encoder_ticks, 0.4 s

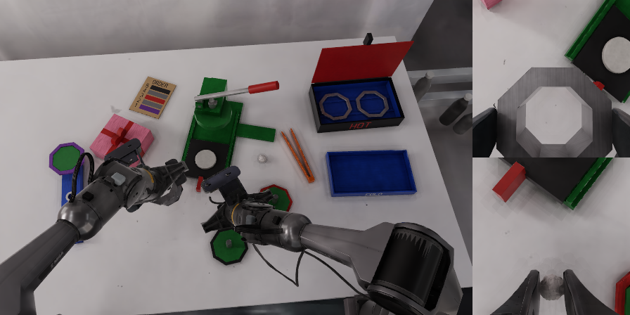R joints 62 102 -53 -34 26 59, 255 -4 51, 44 19 -88, 41 -91 1, 17. L joints -33 84 -52 5 40 -60, 290 143 120, 34 -11 -93, 37 -90 24, 82. Camera -3 0 860, 42 -3 -91, -7 -100 0
2748,3211,1450,1663,2338,2717,17,1670,3003,1461,2109,2504,1371,82

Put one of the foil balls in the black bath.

2633,3181,1465,1755,2339,2568,2,1697,2975,1426,1963,2532,1434,70
